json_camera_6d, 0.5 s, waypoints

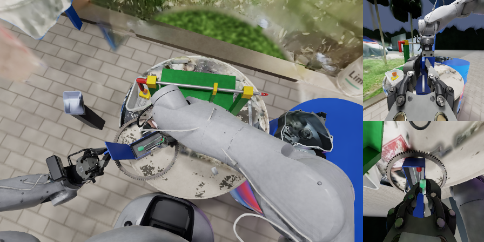R -54 62 727, -14 36 92, 51 82 -25, 15. L -223 96 621, 77 -54 -35, 47 84 -25, 6. Camera 805, 0 -28 -96
{"right": {"position": [-0.054, 0.062, 0.727], "rotation": [0.848, -0.439, 0.298, 0.513, 0.823, -0.246], "gripper": 0.015}, "left": {"position": [-0.223, 0.096, 0.621], "rotation": [-0.432, -0.026, -0.901, 0.475, 0.843, -0.252], "gripper": 0.006}}

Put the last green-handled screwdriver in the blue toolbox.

{"right": {"position": [-0.086, 0.049, 0.749], "rotation": [0.849, -0.375, 0.372, 0.479, 0.844, -0.243], "gripper": 0.000}, "left": {"position": [-0.223, 0.096, 0.621], "rotation": [-0.432, -0.025, -0.902, 0.475, 0.843, -0.251], "gripper": 0.000}}
